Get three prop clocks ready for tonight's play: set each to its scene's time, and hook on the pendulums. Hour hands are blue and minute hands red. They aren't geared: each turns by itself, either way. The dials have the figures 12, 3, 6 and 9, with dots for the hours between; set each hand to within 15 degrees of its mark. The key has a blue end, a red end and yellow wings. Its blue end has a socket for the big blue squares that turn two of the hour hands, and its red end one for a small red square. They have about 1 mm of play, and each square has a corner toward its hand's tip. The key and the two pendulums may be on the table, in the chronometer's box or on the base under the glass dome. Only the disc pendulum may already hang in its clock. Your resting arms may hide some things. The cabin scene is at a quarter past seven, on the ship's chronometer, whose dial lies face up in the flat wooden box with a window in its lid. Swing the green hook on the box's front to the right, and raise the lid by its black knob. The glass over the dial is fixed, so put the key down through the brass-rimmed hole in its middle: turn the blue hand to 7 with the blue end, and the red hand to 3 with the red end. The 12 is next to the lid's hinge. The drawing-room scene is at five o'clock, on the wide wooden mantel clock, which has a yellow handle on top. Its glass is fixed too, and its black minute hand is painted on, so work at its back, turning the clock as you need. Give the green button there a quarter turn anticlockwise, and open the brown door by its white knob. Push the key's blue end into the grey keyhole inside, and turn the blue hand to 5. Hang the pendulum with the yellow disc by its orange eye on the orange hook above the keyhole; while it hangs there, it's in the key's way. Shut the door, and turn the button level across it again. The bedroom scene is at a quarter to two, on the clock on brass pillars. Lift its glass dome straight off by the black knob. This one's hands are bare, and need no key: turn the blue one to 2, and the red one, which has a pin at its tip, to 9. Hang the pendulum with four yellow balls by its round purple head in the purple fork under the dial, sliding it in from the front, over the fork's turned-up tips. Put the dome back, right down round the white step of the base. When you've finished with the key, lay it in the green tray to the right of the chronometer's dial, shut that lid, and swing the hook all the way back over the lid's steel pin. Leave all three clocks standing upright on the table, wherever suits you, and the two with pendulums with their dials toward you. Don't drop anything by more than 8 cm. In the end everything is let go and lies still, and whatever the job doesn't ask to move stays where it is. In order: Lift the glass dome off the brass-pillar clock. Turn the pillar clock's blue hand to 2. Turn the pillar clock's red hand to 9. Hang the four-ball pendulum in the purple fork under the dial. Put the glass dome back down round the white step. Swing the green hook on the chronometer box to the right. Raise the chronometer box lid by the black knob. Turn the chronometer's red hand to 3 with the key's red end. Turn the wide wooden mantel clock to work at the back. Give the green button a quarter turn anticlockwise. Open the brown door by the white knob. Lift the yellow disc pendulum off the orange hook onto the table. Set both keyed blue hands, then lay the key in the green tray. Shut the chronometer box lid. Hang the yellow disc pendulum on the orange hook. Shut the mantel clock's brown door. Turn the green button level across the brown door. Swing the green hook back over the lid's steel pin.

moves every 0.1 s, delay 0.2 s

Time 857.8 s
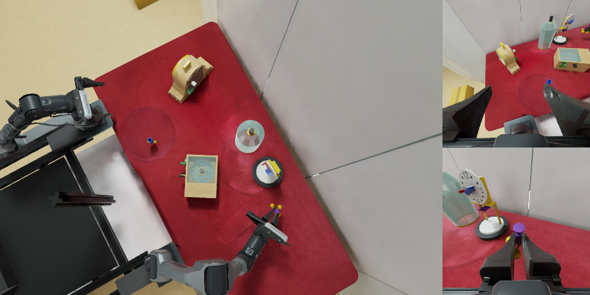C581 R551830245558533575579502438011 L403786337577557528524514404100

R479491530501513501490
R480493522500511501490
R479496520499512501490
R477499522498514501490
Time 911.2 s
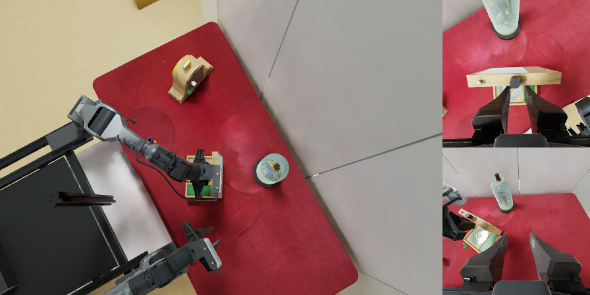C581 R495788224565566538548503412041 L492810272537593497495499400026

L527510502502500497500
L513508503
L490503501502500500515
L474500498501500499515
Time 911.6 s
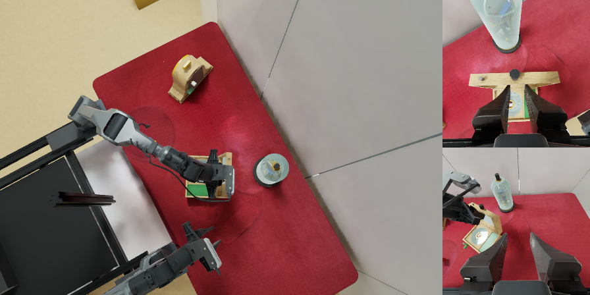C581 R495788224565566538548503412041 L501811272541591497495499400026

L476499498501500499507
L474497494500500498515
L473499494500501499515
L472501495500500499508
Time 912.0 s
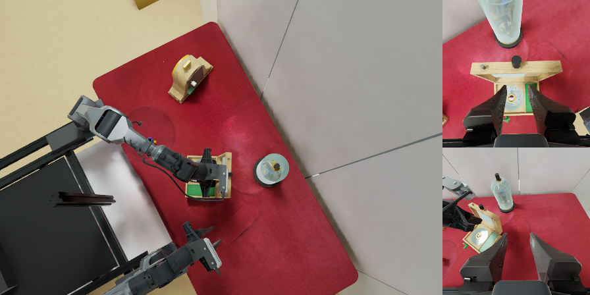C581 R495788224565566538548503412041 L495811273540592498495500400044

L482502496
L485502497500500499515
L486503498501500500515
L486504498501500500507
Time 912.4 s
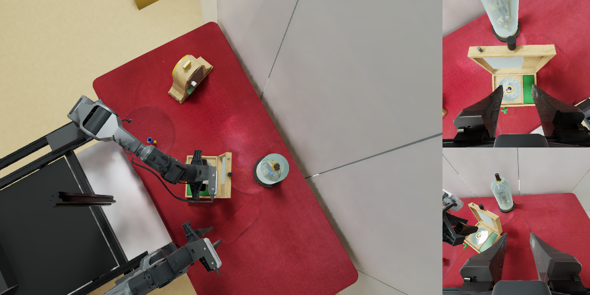C581 R495788224565566538548503412041 L487810272541591498495500400063

L487504497
L489504497
L489503498
L490503498
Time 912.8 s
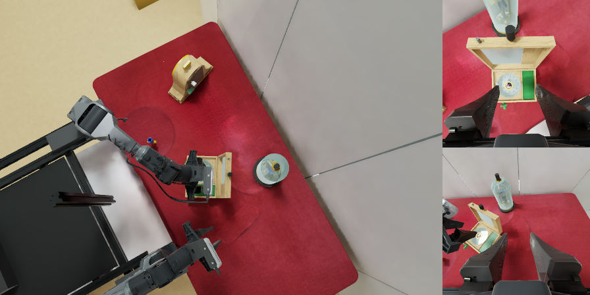C581 R495788224565566538548503412041 L483810271541591498495500400070

L489503498
L492503498
L495502498
L497502498
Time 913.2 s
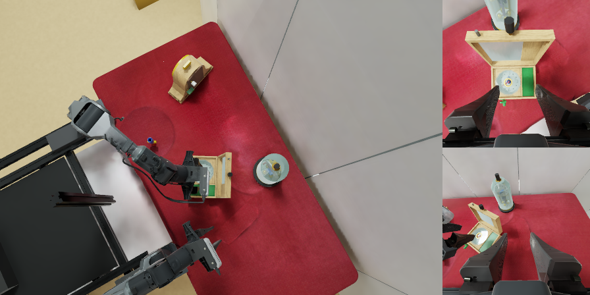C581 R495788224565566538548503412041 L480811271541591498495500400070

L498502499
L498502499
L498503499
L499502499
L499501499
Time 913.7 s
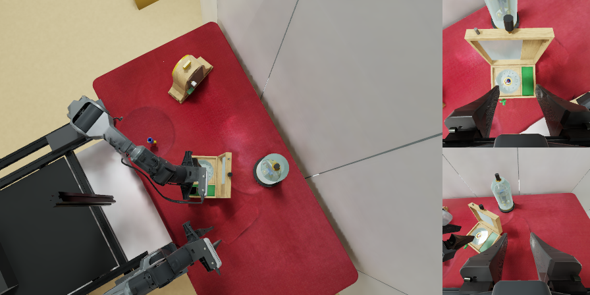C581 R495788224565566538548503412041 L479811271541591498495500400070

hold
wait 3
R500498512498495502500 L502499515501499501500
R501496523497491505500 L504497530501497502500
R502494531497488506500 L506495541501496502500
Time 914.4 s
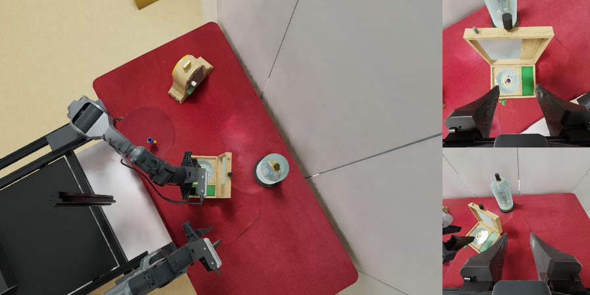C581 R495788225564567538549503413041 L479811271541591499495501400070

R502494524497491504500 L506495534500496502500
R500496526496490505500 L504495534499496502500
R498497531496489506500 L502495537499496502500
R497497536495487507500 L501495541499495502500
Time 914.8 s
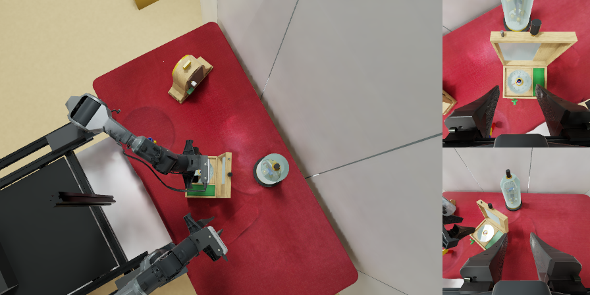C581 R496787234555572543559504419041 L481809283540592502500502400070

R498497526496491505500 L501496532500496501500
R495498527496491505500 L500496531499496501500
R492500532495489505500 L498496534499496501500
R491500539495487506500 L497495541499496501500
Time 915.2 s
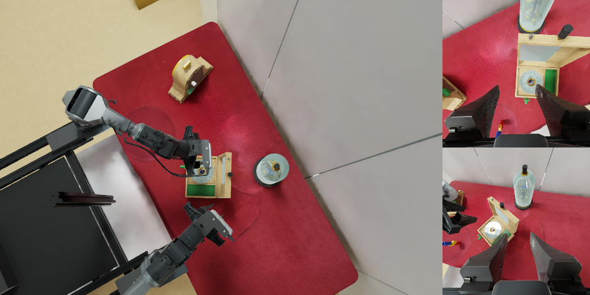C581 R495787244545577545568504427041 L481808295539592504505502400070

R493500528496491504500 L498496531499497501500
R490501528496491504500 L496496531499496501500
R487503532495490504500 L494496534499496501500
R484503538494488504500 L492496540499495501500
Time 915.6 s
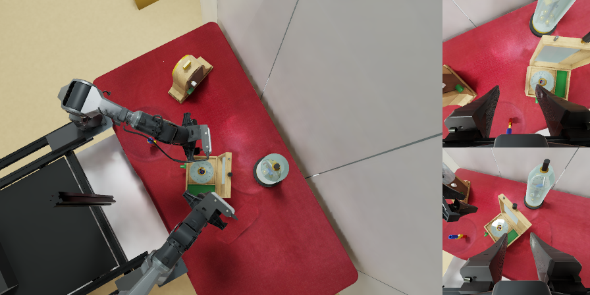C581 R493789255535582545576504435041 L480806305538592505509502400070

R488502528496492503500 L494497531499496501500
R486504526495492503500 L492497530499496501495
R484505529495491503500 L489497533499495501495
R480507534494489503500 L487497538499495501500
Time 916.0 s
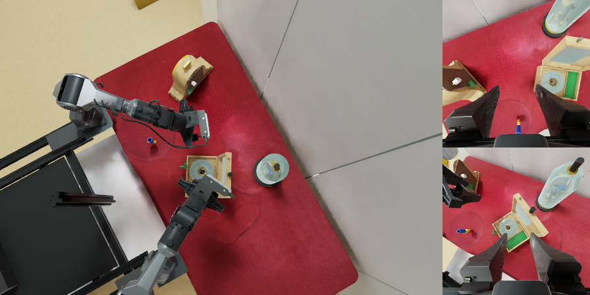C581 R489791266526586545583505444041 L478805317537593507514502401069

R485505524495492502500 L490497529499496500500
R483506523495493502500 L489497528499496500500
R479507526494492502500 L486498531498495500500
R475509531494490502500 L482497537498494500500
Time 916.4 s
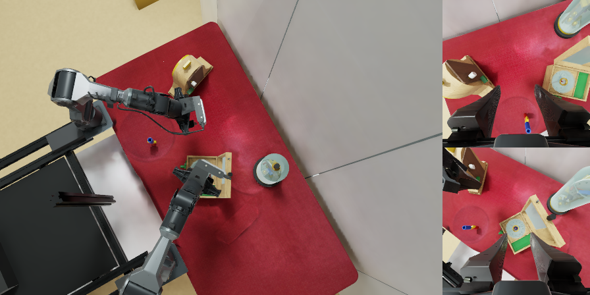C581 R483794276518589542588504453041 L474803328536593509519502402065

R482506521495492501500 L487498527499496500500
R480508519495493500500 L485498526499496500500
R476509521495492500500 L481498528499495500500
R471512526494491501500 L477498534498493500500
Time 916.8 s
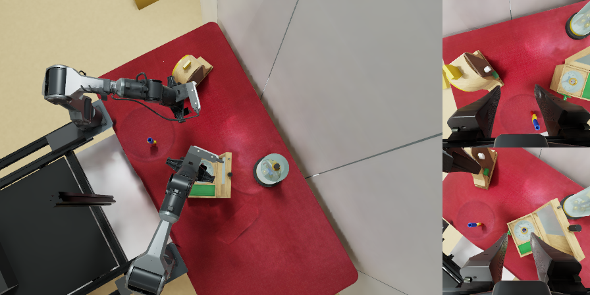C581 R476798285512592538592504462041 L469802339535593511525502403065

R479508519495493501500 L483499525499495500500
R478508517495493500500 L481500523499495500495
R474510517495492500500 L477500525499495499495
R468513521494491500500 L472499531498493499500
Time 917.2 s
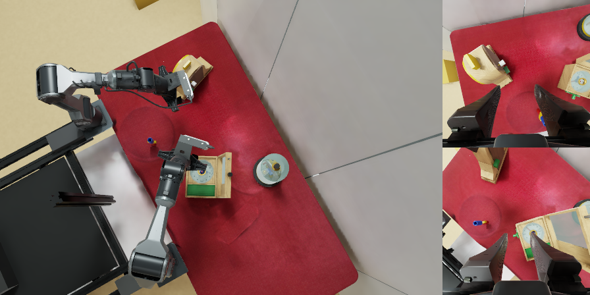C581 R469802292508594534595503469041 L462802348534593513531502405064

R477509514495493500500 L480499522499495499500
R476510513495494500500 L479500520499495499500
R473511513495493499500 L474501521499494499500
R466515516495491499500 L468502526499493499500
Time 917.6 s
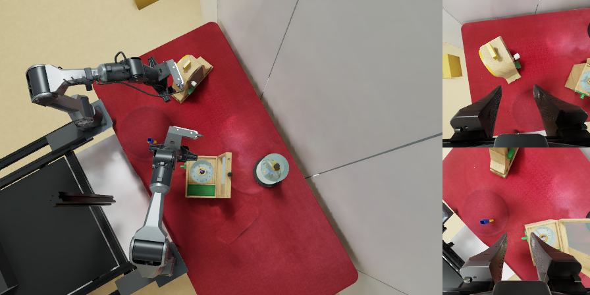C581 R460807298504595529597503478041 L454801356534593515537501407061

R475510511496493499500 L477501518499495499500
R475511509496494499500 L476502515499495499500
R472512509495493499500 L471502516499493498500
R466515511494492499500 L464503519499491498500
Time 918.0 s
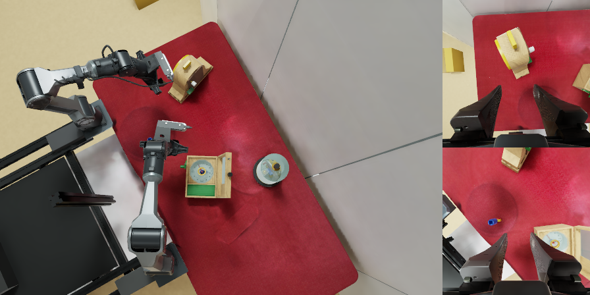C581 R450813303501597525599502487041 L444802364534593517543501410061

R474511507495494499500 L474503513500494498500
R474511505496494498500 L480502517500494498494
R471513505495494498500 L482501523500493498494
R465516507495492498500 L479500529500491498500
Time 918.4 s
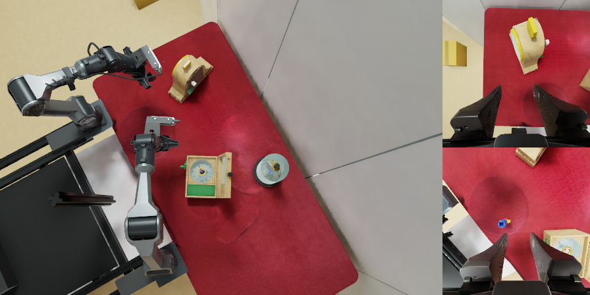C581 R441818306500598520600501494041 L435803369533592520550501414059

R473512504496494498500 L485500521500494499500
R486504501498497499500 L488500525500494499500
R497498499 L489500531500493499500
R500495499 L489501538499492498500
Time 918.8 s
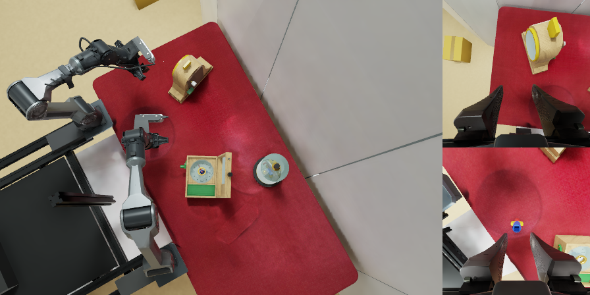C581 R431824308500599515600500502041 L428803377532592524557501418055

R501495499 L493501532499494498500
R501494499 L494500527500495498495
R501493499 L494499523500496499495
R501493500 L493499522500496499500
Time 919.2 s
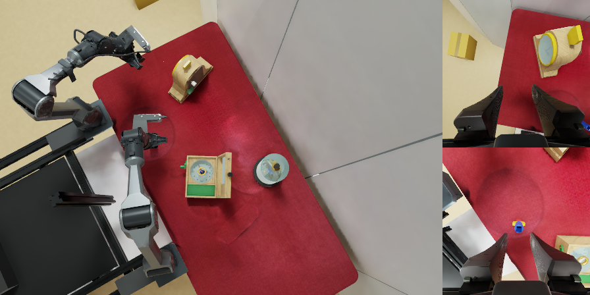C581 R431824308500599515600500502041 L424803386531591527563501423054

R501494500 L494500519500496499500
R501495500 L495500516500497499500
R502496500 L497500514499497498500
R501495500 L498500513499497498500
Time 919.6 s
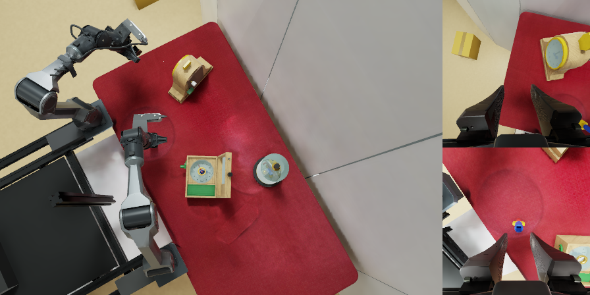C581 R431824308500599515600500502041 L421802392530591529566502425051

R501495500 L499500512
R501496501 L499500511
R500496501 L498500511500498499500
R500497501 L499501509
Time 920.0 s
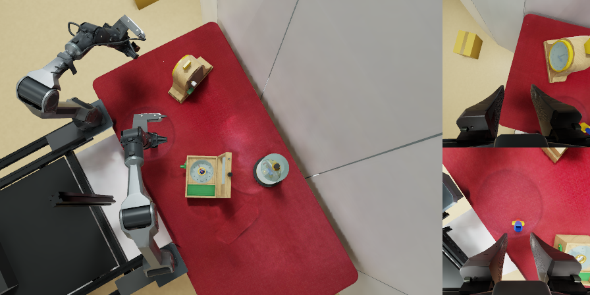C581 R431823308500599515600499502041 L420802395530590530568502427051

L501501506
L502502505
L502501504
L502501504
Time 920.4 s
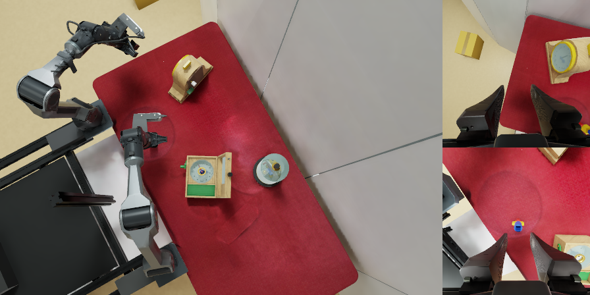C581 R431822308500599515600499502041 L419802397530590531569502427051

L502501504
L501501503
L501501502
hold
hold
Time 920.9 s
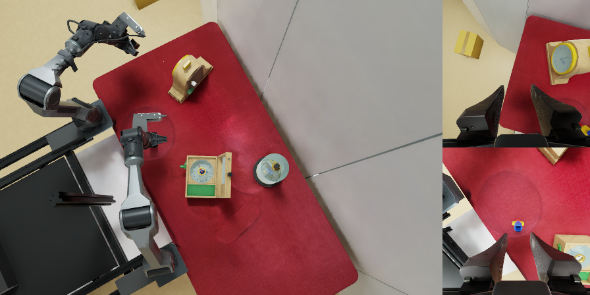C581 R431822308500599515600499502041 L419802398530590531570501428051

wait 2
R501509502498503500500
R501516503496506500500
R501517503495506500500
R500520501494504500500
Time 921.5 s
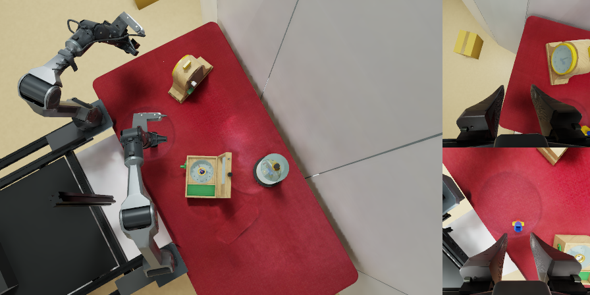C581 R431822309500599516600500499041 L419802398531590531570501428051

R500519500494502500500
R500515500495501500500
R500515499496501500500
R500515499496501501500
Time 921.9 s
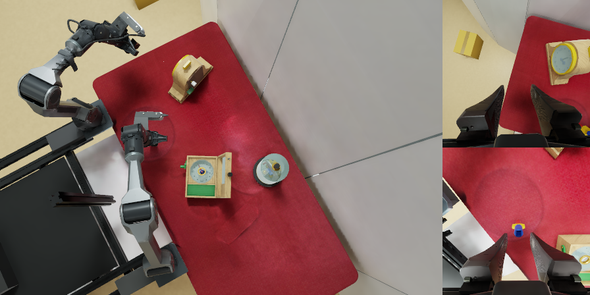C581 R431826310501599511600499497041 L419802398531590531570501428051

R500515500496501501500
R500515500496500501500
R499515499495500501500
R499516499495500501500
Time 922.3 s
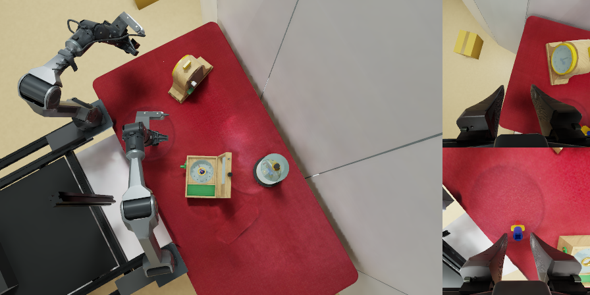C581 R431829310502600509600499496041 L419802398531590531570501428051

R498513498496500501500
R498510498
R498507498
R498506498
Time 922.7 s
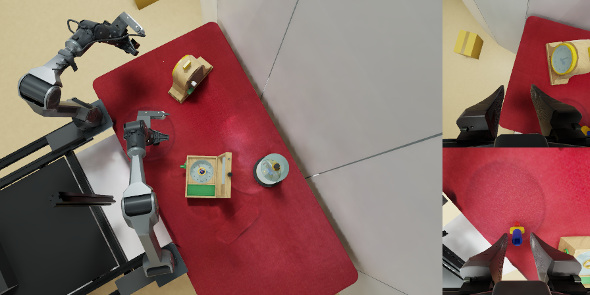C581 R432832311502600506600498496041 L419802398531590531570501428051

R498507497
R498507497
R498506498
R499504498
R500502499
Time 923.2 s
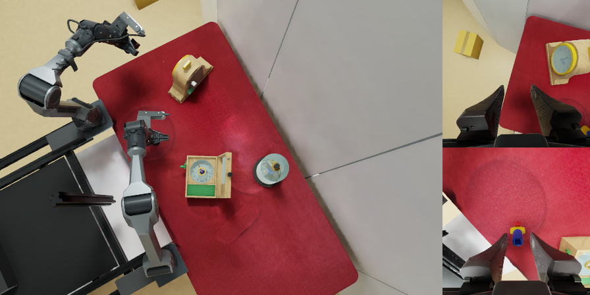C581 R431833310501600505600499496041 L419802398531590531570501428051

hold
hold
R500501499500500500460
R500500500500500500460
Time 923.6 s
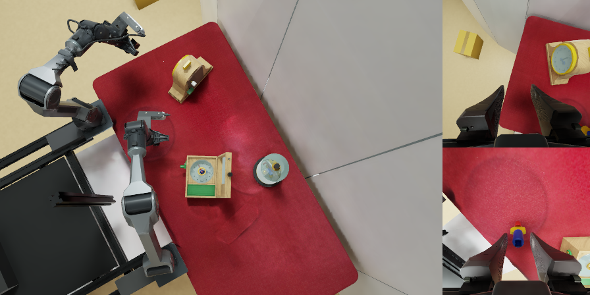C581 R431833310501600505600499496041 L419802398531590531570501428051

R500501500500500500474
R500501500500500500481
R500500499500500500481
R500500500500500500481
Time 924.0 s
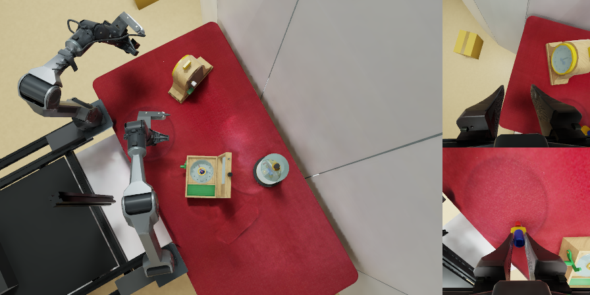C581 R431833310501600504600499496020 L419802398531590531570501428051

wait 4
R499482497505500499490
R499463495510500499490
R512460494510502499490
R525463497510503499490
R535472495507504498490
R542477492505505498490
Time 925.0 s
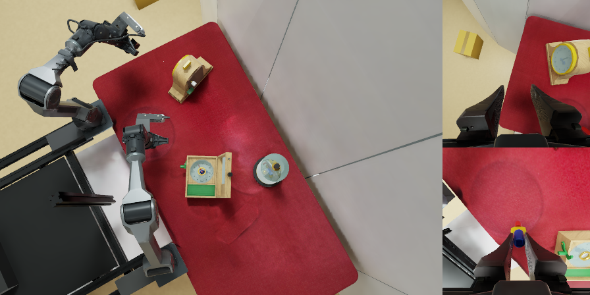C581 R432825307501600509600500495020 L419802398531590531570501428051

R542478489504505498490
R541478488504504498490
R528484493503502498490
R528484491502503498490
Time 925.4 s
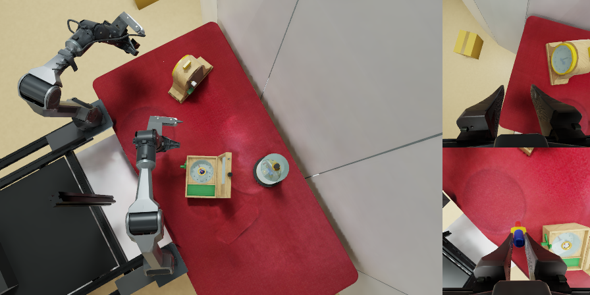C581 R445819303502599512599500488020 L419802398531590531570501428051

R531484486502503497490
R536482481502504497490
R527485486502503498490
R528491484500503498490
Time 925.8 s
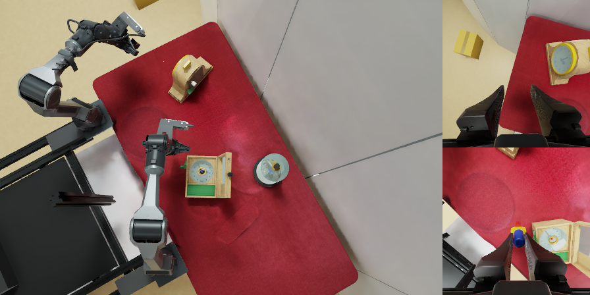C581 R454815300503599514599499484020 L419802398531590531570501428051

R530496480497504498490
R534498475496504498490
R527497482498503498490
R525497480498503498490
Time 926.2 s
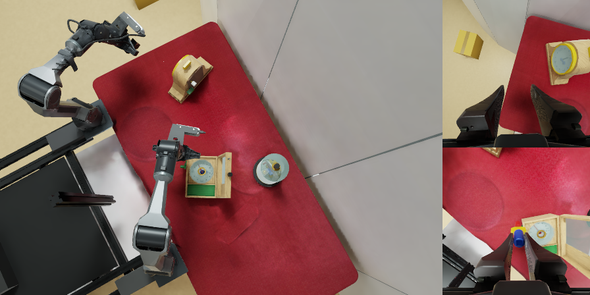C581 R465814294504599512598498478020 L419802398531590531570501428051

R525497479498503498490
R524498478497503499490
R523498480498503499490
R517497484498502499490
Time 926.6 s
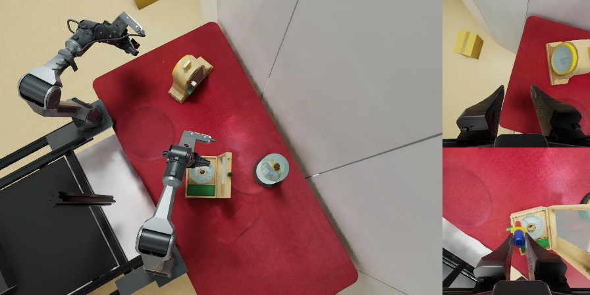C581 R472814288505600509597498475020 L419802398531590531570501428051

R512499488
R509501490499501499490
R508503492
R508502493499501498490
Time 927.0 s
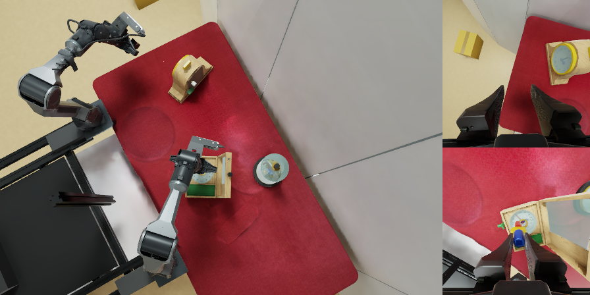C581 R477815283504600505596497472020 L419802398531590531570501428051

R507502495
R508501496
R508502497501501498490
R507501498
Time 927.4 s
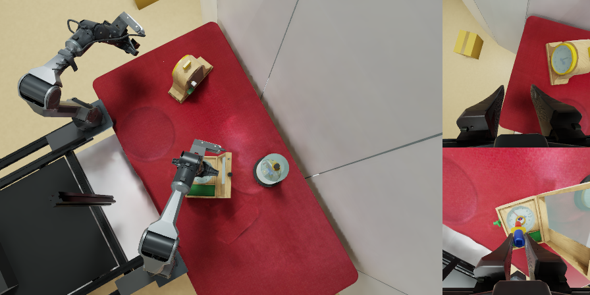C581 R478817280504600502596497471020 L419802398531590531570501428051

R506499500
R505497501
R504496502
R504496502
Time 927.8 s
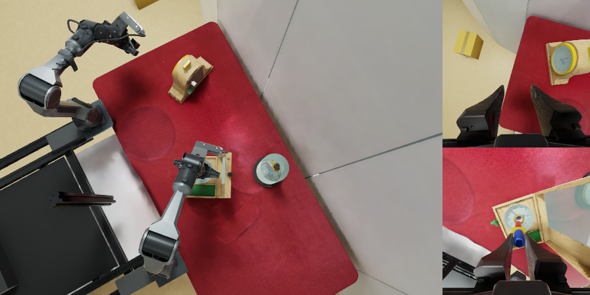C581 R479818279504600502595497470020 L419802398531590531570501428051

R504496502
R503496501
R502497501
hold
hold
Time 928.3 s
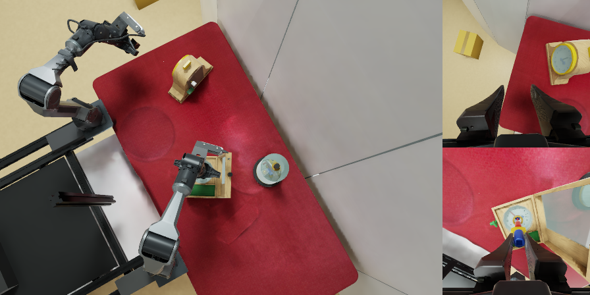C581 R480818279505600503595496470020 L419802398531590531570501428051

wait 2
R499503501499500501490
R499506502
R498509502
R498510503498499501490
R498511502
R498511500
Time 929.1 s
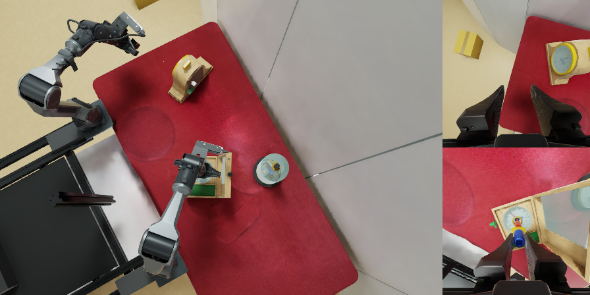C581 R480818280506600504595496471020 L419802398531590531570501428051

R500509501499500500490
R500508501
R500507500
R499506499
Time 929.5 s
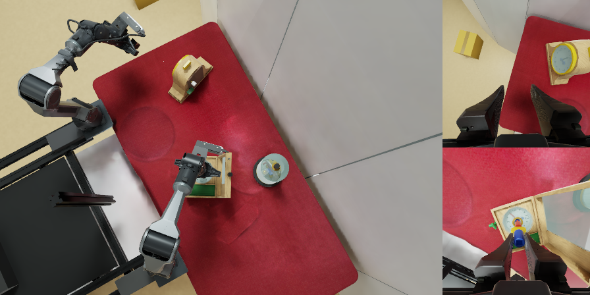C581 R480820280506600503596496471020 L419802398531590531570501428051

R499506499
R499506499
R499505500
R499504500
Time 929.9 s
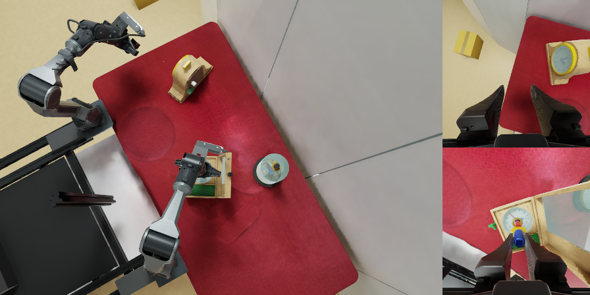C581 R480820280506600503596495471020 L419802398531590531570501428051

R499503500
hold
hold
hold
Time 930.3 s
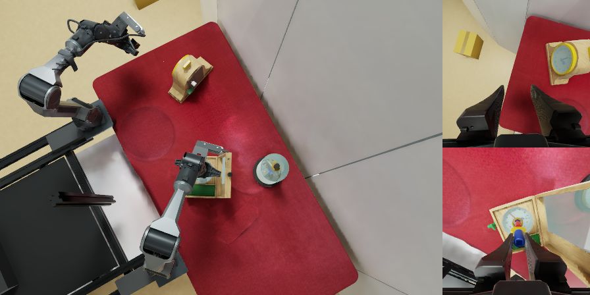C581 R480821280505600502596495471020 L419802398531590531570501428051

R499501500
R498503501
R498505501
R498506500
R499507500
R500507500
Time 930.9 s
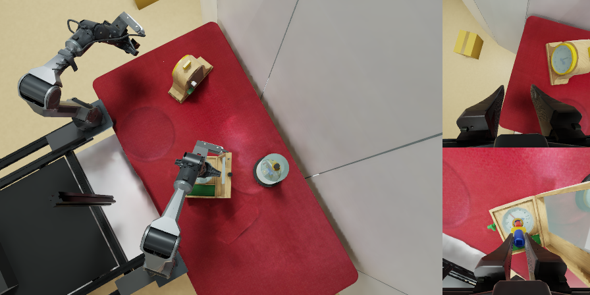C581 R480823280505600502595495470020 L419802398531590531570501428051

R500507500
R500507500
R500505499
R500503499
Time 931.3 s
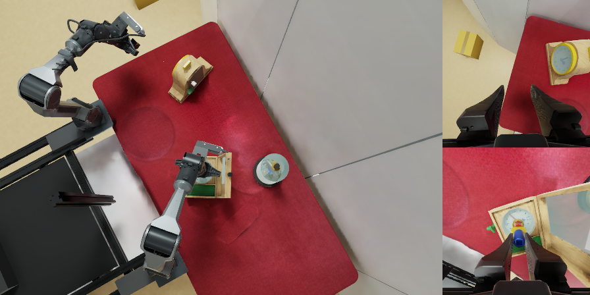C581 R480824280505600503596495471020 L419802398531590531570501428051

R500502499
R500502499
R500502499
R500502499
R500502499
R499502499
R500500499499494503508
R501498499497489505500
R500498499497469504500
R501498500497452502500
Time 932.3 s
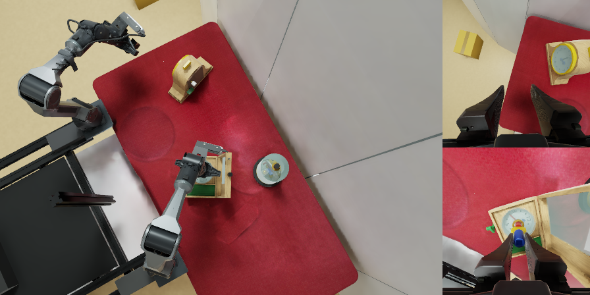C581 R480825280505600502596496474020 L419802398531590531570501428051

R499499499498440501500
R500499499498436500500
R500498499498435500500
R501498499498435499500
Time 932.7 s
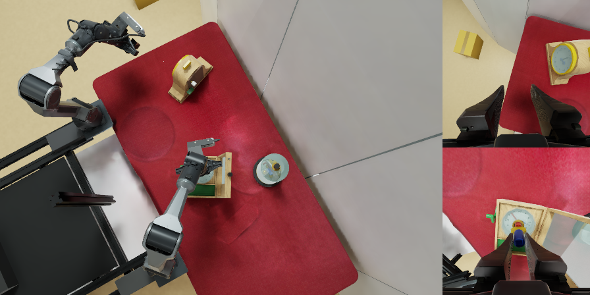C581 R480825281502600502597498525020 L419802398531590531570501428051

R501498499499435499500
R502498499499435499500
R502499499499434499500
R502498500499434499500
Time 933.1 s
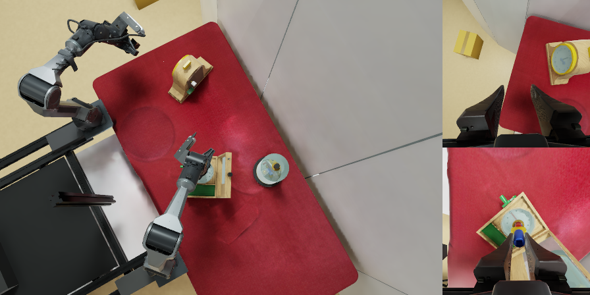C581 R479825280500600502555498583020 L419802398531590531570501428051

R502498500499456499500
R503498501500477500500
R503495502501501500500
R503492502501514500500
